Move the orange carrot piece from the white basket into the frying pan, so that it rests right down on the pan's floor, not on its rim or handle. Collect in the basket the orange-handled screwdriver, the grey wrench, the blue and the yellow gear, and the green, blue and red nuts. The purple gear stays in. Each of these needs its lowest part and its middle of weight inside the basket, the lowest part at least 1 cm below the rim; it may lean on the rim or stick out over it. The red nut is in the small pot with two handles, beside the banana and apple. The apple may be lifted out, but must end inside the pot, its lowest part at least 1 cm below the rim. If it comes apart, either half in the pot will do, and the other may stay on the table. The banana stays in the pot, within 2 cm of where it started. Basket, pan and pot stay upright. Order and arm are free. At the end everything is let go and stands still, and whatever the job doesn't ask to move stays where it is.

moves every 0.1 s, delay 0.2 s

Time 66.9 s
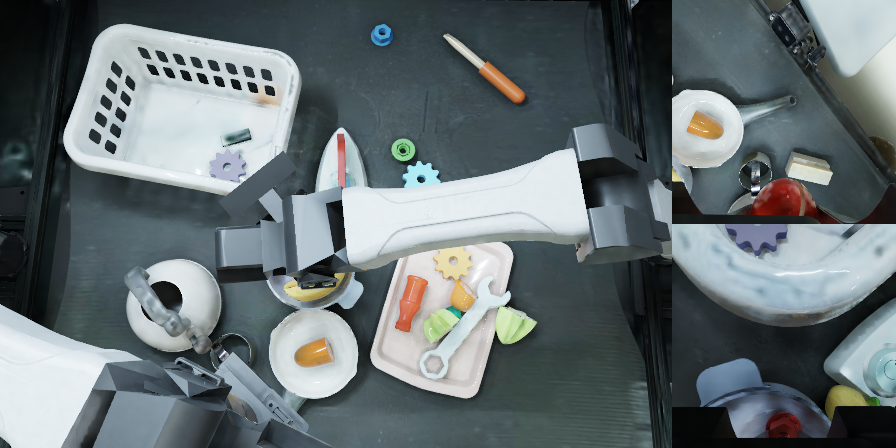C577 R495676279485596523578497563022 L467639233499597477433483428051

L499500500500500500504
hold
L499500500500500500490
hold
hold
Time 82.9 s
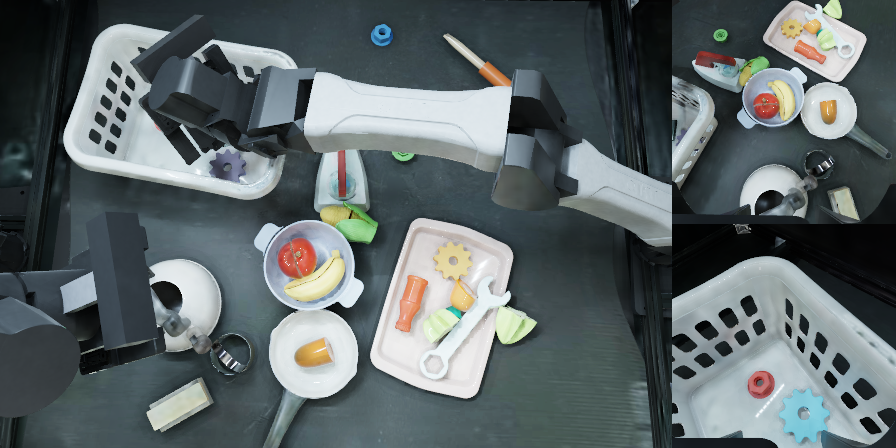C577 R452665326436566540564517575069 L453630258556582512522499402056

R553429462501447514500
R569474456505446507500
R577499454508446503500
R583512454511447498500
R587514456513448496500
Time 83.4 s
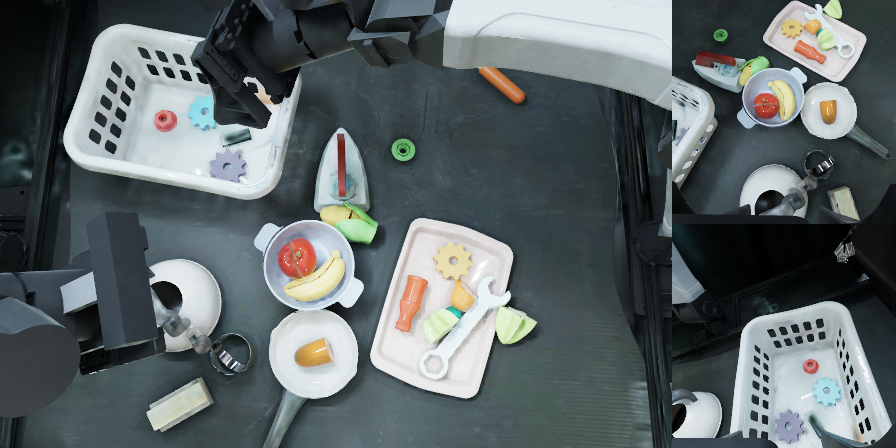C577 R473638318419559494514530594069 L453630258556582512522499402056

R582508453518447495500 L509502509501499501500
R581508449522445493500 L518504518501497502500
R579512447523443495500 L535506536502493503500
R582519445521442497500 L549508549503490504500
R582528446517442498500 L559507557502490502500
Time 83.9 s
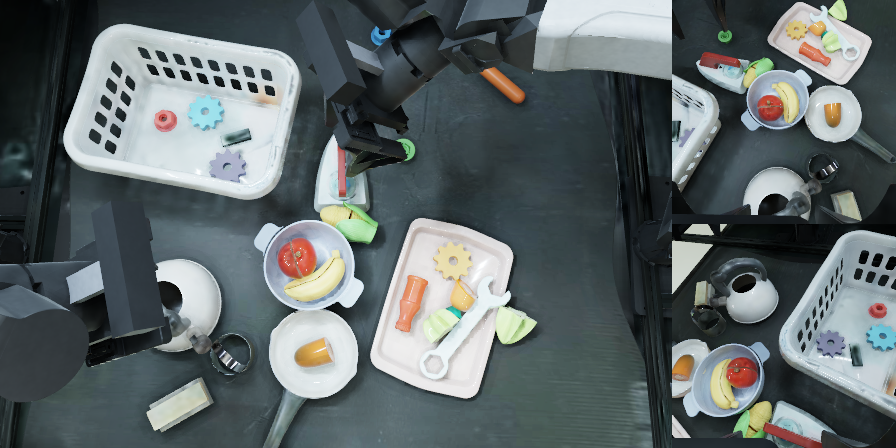C577 R505646304443572460454512588069 L455631263554583515526500404056

R579532452513444499500 L561505560502491500500
R566530461510451500500 L561504562501493498500
R555526467508457502500 L561504563502494497500
R540518475505467503500 L561507564502494496500
R529511482504475504500 L560510565502494495500
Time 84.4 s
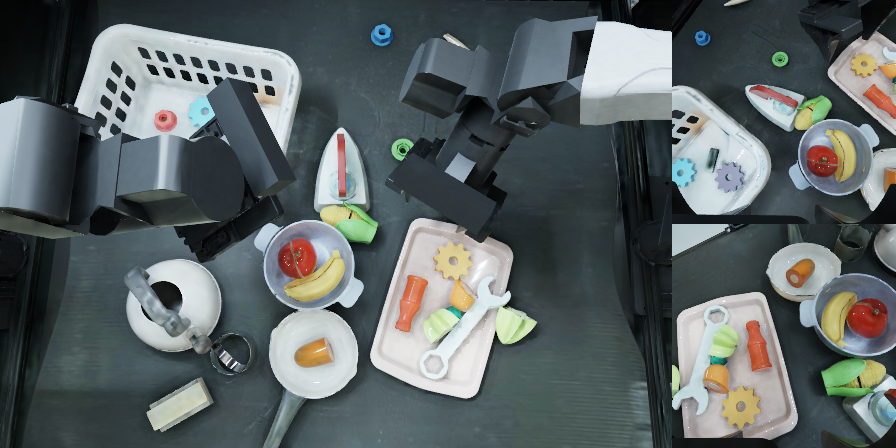C577 R533661286480582446411508545069 L476635290547584528545504411056

R516502490503484505500 L558515566502494495500
R508497495503490505500 L556519568502494495500
R504494497502494504500 L552525569502493495500
R503493498502496503500 L550530569501493495500
R504493498502497503500 L545537569501492495500
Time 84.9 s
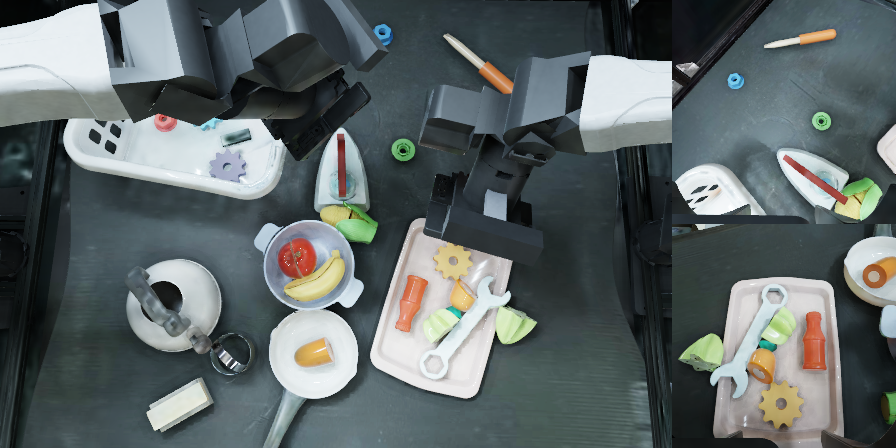C577 R539665282490582444404506527069 L496642318547581536557504418056

R504493498502498503500 L542541569501492495500
R504494499 L537546566501492494500
R503498499 L534548564501492494500
R502501500 L530547556501494495500
R502502500 L528544550502495495500
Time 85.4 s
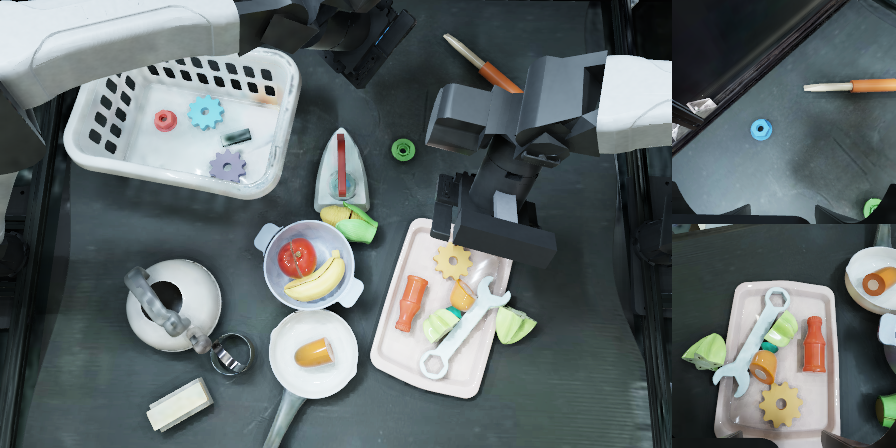C577 R540663282488583445403502525069 L509658345545578543568501427056

L523539538501497496500
L520534530501498497500
L517525521501500497500
L514519516501500497500
L508514511
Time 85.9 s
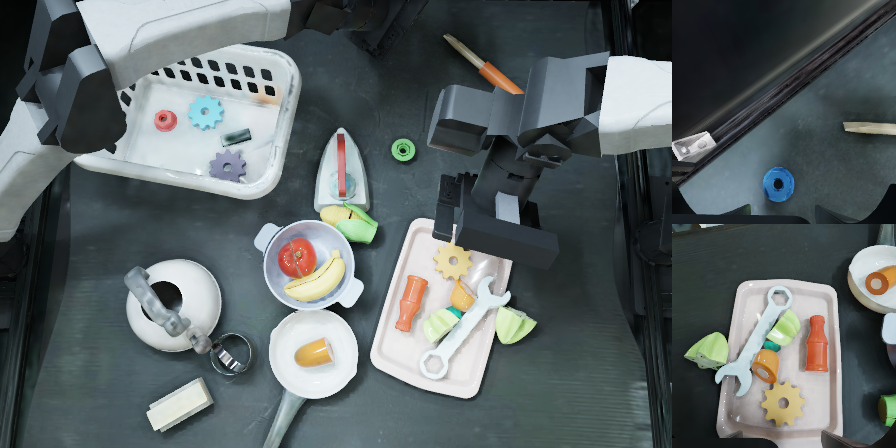C577 R540664282489583446403503525069 L516671359545576547572500431056

L505510509
L503510507
L502510507
L501511507
L501511506
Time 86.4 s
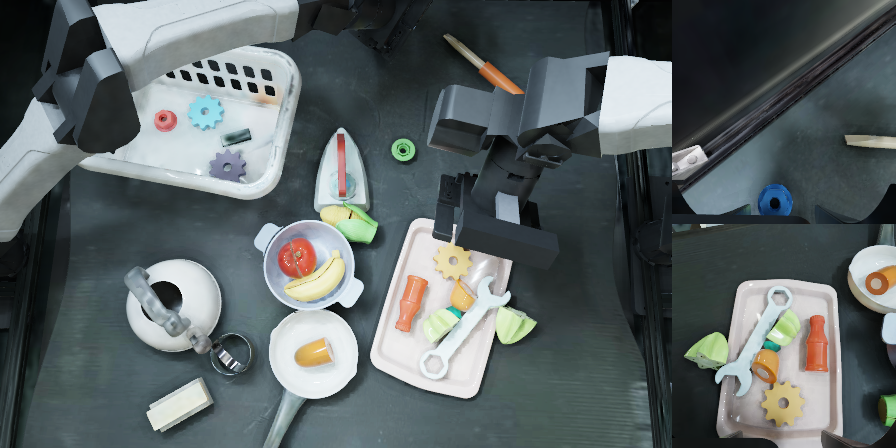C577 R540664282489583446403503525069 L519673361547574548573499431056

L499512505
L498510502
L499505501
L501499499
L501497499
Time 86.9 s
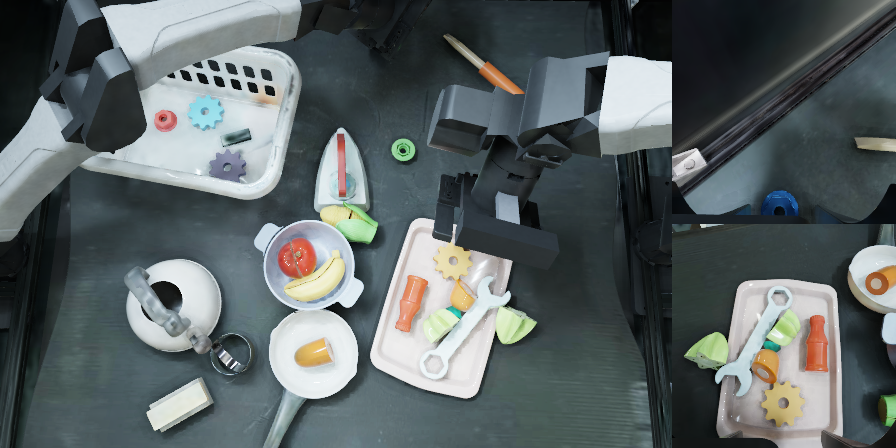C577 R540664282489583446403503525069 L519676363546575548573499431056

L501497499
L501497499
L501498499
L501497499
L501497500
L500498500
L500498500
L500498500
R495508498500503501500 L500498500500500500460
R491517496501506502500 L500498500500500500460
R491525492501506501500 L500498500500500500464
R490528490501505501500 L500498500500500500483
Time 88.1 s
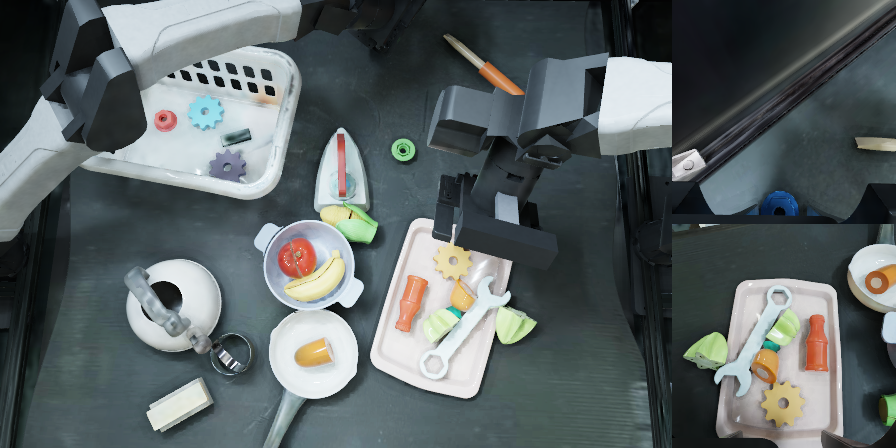C577 R540666281488583446404504526069 L519676363547575548572499431024

R489525492501503502500 L500498500500500500484
R489524493501503502500 L499499500500500500484
R491519495 L499499500500500500484
R492514496501501502500
R492508499 L496484498
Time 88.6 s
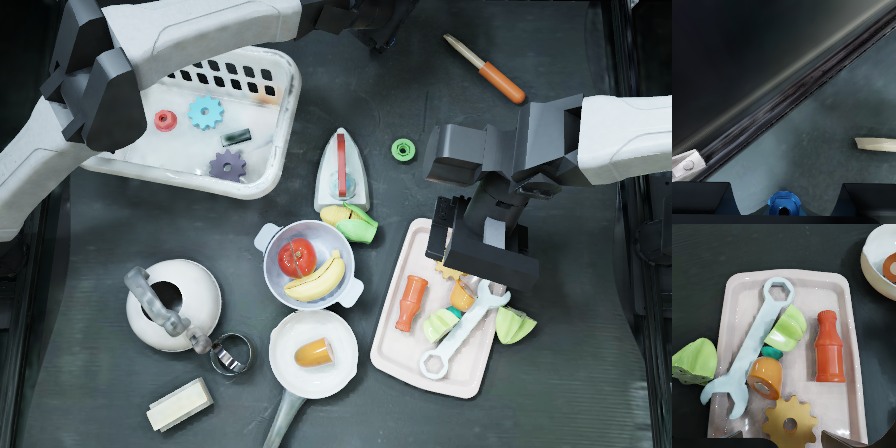C577 R541675277488583446404505529069 L519676363547575548572499431023

R493504500 L493469496500499501490
R495503500 L484444488500497499490
R496502500 L476418481502494497490
R497502500 L463407473503492496490
R498503500 L457408466503491495490
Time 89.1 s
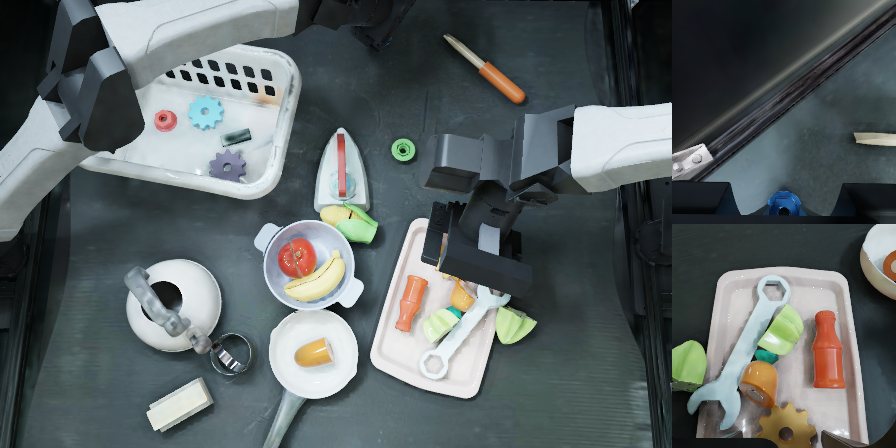C577 R539677277486583446405503530069 L516672362545576547573499431023

R498502500 L451427458503492495490
L446448456502492497490
L440472455501492499490
L440482457501491499490
L438498459501491498490
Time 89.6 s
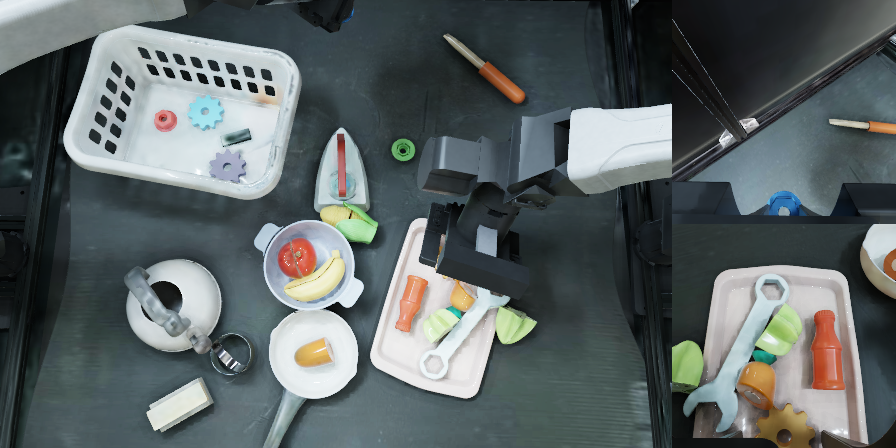C577 R539678277486583447405503530069 L497637345546571554577498437023

L438507461501492497490
L442530472501493497490
L448547483501495498490
L457561498500496499490
L463567508500496500490
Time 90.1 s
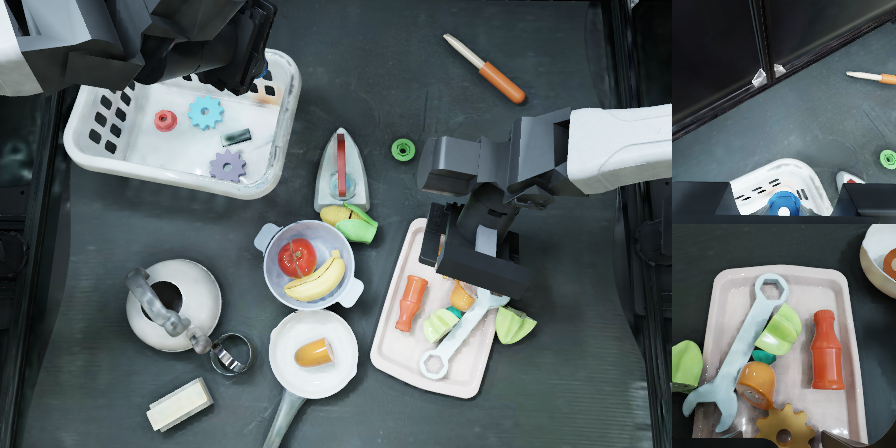C577 R539678277486583447405503530069 L471643328541572555580499441023

L472557516500497498490
L478545519501498497490
L488528516502500495490
L492520512502501495490
L497512506501501496490
